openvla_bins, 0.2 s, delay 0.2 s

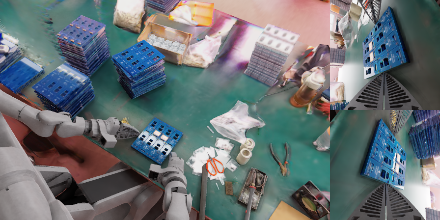R 30 192 1179, -2 -30 96, 19 -94 -29, 0. L -127 105 1247, 76 14 64, -48 78 40, 0. Camera 1089, 0 -58 -81

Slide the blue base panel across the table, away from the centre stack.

126 136 121 128 128 129 0 126 136 122 128 128 129 0
